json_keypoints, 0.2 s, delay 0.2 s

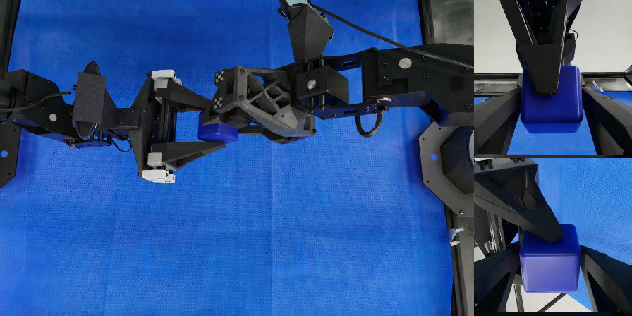R 11 0 219, 2 71 -71, -2 -71 -71, 41. L 4 7 215, -3 -98 18, -100 3 0, 40. Camera -138 -4 677, 21 -3 -98, 1 -100 4
{"right": {"points": [8.5, -85.1, 304.1, 11.6, 21.2, 240.7, 10.1, -21.8, 197.7]}, "left": {"points": [7.2, 125.3, 193.4, -25.7, 8.0, 214.8, 34.0, 6.5, 215.1]}}

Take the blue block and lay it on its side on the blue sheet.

{"right": {"points": [8.2, -85.2, 304.0, 11.4, 26.7, 246.3, 9.4, -27.2, 192.2]}, "left": {"points": [6.8, 125.3, 193.4, -18.1, 7.8, 214.8, 25.8, 6.7, 215.0]}}
